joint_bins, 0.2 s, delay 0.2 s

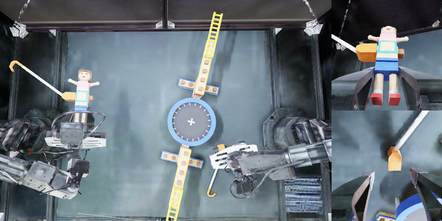R joints 16 -8 43 -5 56 -84, -54 -215 58, 8 -1 -100, -23 97 -3, 51. L joints -26 -10 36 51 104 -114, 71 244 222, 89 10 -44, 0 -97 -24, 30. Camera 0 -7 853, 11 1 -99, 0 -100 -1

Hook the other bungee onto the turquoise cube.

128 128 127 128 128 128 214 128 128 128 128 128 128 0
